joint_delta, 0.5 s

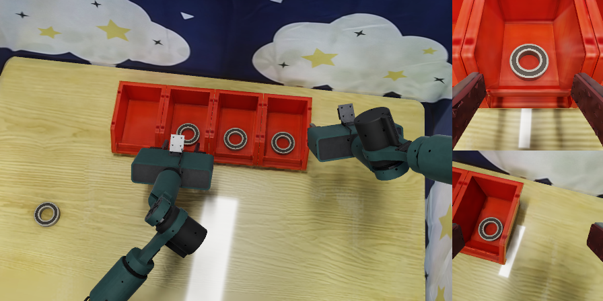R joints -124 -106 123 -107 85 17 107, 529 -196 187, 59 17 -79, 28 -96 0, 85. L joints -83 -122 140 -98 57 80 -36, 487 116 85, 71 1 -70, 1 -100 -1, 59. Camera 60 -32 1170, 37 4 -93, 12 -99 0

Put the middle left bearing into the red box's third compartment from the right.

R500500500500500500500501 L535489563438534561527527
